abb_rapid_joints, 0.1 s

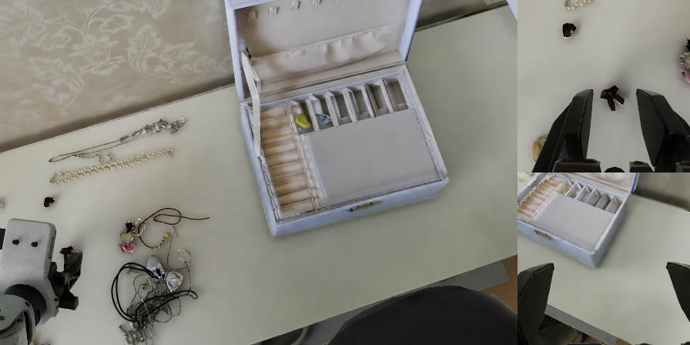R joints 10 -36 -68 -49 17 73 83, 173 -271 203, 74 36 -57, 40 -91 -5, 82. L joints -28 72 -30 14 -56 25 -23, 313 268 26, 58 -30 -76, -45 -89 1, 32. Camera 108 81 769, 30 -10 -95, -32 -95 0
T_ROB_R: MoveAbsJ [10.2,-35.9,-67.8,-49.4,16.5,73.4,83.4], vmax, fine, tool0;
T_ROB_R: g_MoveTo 81.8;
T_ROB_L: MoveAbsJ [-28.2,71.9,-30.1,14.3,-55.8,24.9,-23.5], vmax, fine, tool0;
T_ROB_L: g_MoveTo 32.2;

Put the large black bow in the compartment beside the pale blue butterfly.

T_ROB_L: MoveAbsJ [-30.2,68.3,-32.0,18.1,-53.2,24.6,-23.1], vmax, fine, tool0;
T_ROB_L: g_MoveTo 32.5;
